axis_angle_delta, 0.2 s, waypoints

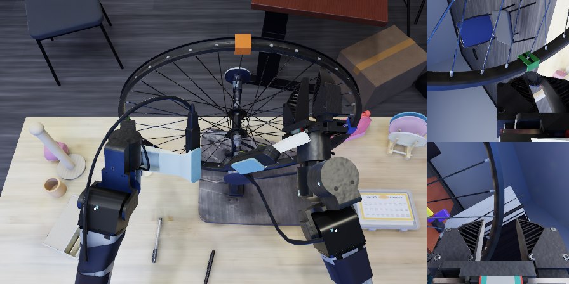R 411 -152 618, 96 0 29, -27 -38 88, 49. L 411 224 414, 85 19 -50, -51 2 -86, 28. Camera 7 1 1117, 48 3 -88, 2 -100 -3

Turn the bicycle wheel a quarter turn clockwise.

right position: 0.1 0.6 0.3; rotation: 0.08 -0.38 0.92 1.2; gripper: 5.1
left position: 0.0 0.0 0.0; gripper: 2.2
